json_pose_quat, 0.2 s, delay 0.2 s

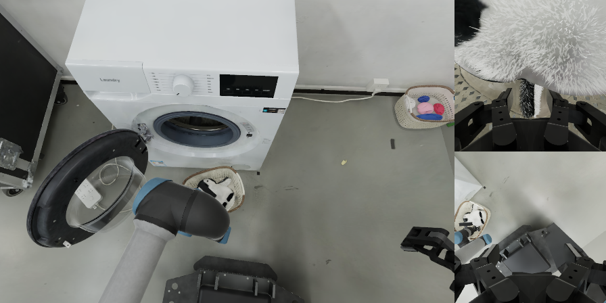R 325 -246 912, 0 -1 -100, -66 -75 1, 85. L 514 243 52, 0 0 -100, -62 -78 0, 46. Camera 347 101 1374, 34 2 -94, 5 -100 0
{"right": {"position": [0.325, -0.246, 0.912], "rotation": [0.005, 0.937, -0.350, 0.004], "gripper": 0.085}, "left": {"position": [0.514, 0.243, 0.052], "rotation": [0.002, -0.944, 0.330, -0.001], "gripper": 0.046}}

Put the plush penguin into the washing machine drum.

{"left": {"position": [0.515, 0.242, 0.039], "rotation": [0.002, -0.945, 0.326, -0.001], "gripper": 0.036}}
